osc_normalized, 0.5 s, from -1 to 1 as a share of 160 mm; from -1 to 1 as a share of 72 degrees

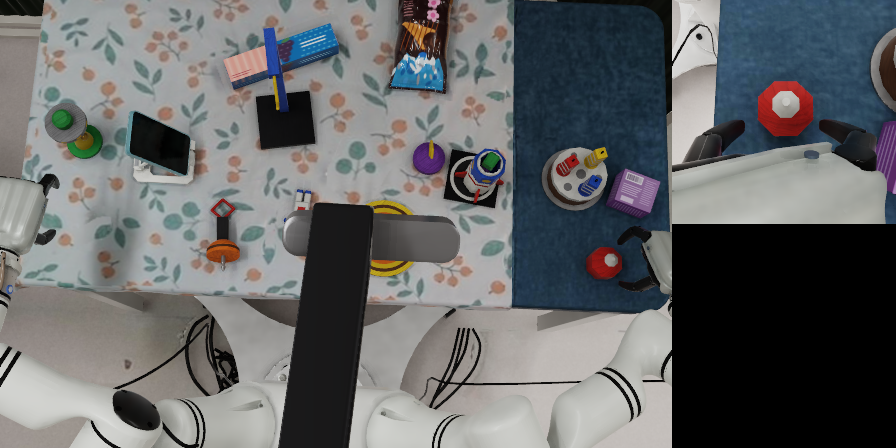R 308 -501 53, 0 50 -87, 100 1 0, 62, tips -3 61 131, -2 141 138, -12 91 82, -30 90 78, -49 95 76. L 324 443 185, 23 -29 -93, 96 -6 26, 65, tips 16 55 135, 17 138 143, 22 87 83, 39 88 76, 57 95 71. Camera 70 -19 1449, 20 1 -98, 5 -100 0

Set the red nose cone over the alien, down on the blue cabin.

[0.010, 0.059, -0.115, -0.003, -0.001, -0.007, -0.31, 0.000, 0.000, 0.000, 0.000, 0.000, 0.000, 0.000, 0.000, 0.000, 0.000, 0.000, 0.000, 0.000, 0.000, 0.000, 0.000, 0.000, 0.000, 0.000, 0.000, 0.000, -0.29, 0.000, 0.000, 0.000, 0.000, 0.000, 0.000, 0.000, 0.000, 0.000, 0.000, 0.000, 0.000, 0.000, 0.000, 0.000]
